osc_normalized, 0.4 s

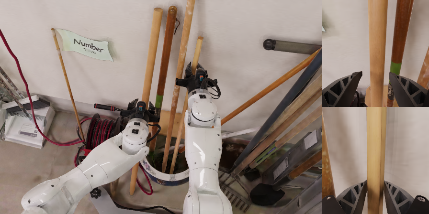R 750 -90 839, 95 18 -24, 16 -98 -8, 22. L 625 84 727, 86 4 -51, -1 -100 -10, 49. Camera 100 -62 1784, 44 7 -90, 15 -99 0

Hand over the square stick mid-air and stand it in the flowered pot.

[-0.002, 0.002, -0.053, 0.000, 0.000, 0.000, 1.00, 0.000, -0.002, -0.001, 0.000, 0.000, 0.000, -0.14]
